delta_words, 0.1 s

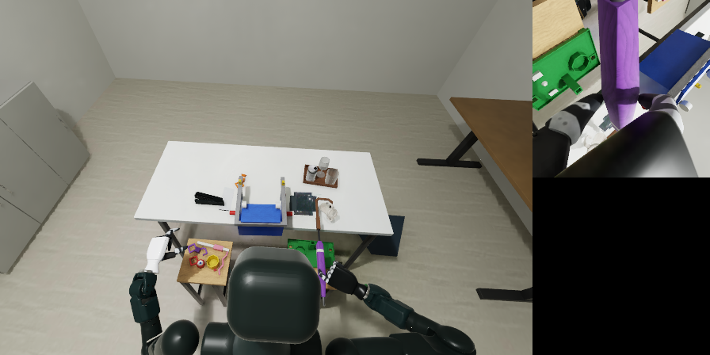R 253 1002 311, -50 62 61, -70 -70 13, 33, tips 8 69 189, 24 122 187, 7 87 132, -14 98 127, -34 112 121. L -340 977 440, 70 35 62, -46 -44 77, 72, tips 7 83 192, -3 155 195, 15 94 146, 37 102 140, 57 114 132. Camera 1134, 2 78 62, 100 -2 0

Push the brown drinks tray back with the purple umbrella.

R down 9 near 11 tipnear 1 close 24t500500500i500500500 L right 0 tipaway 0 open 2t500500500i500499500
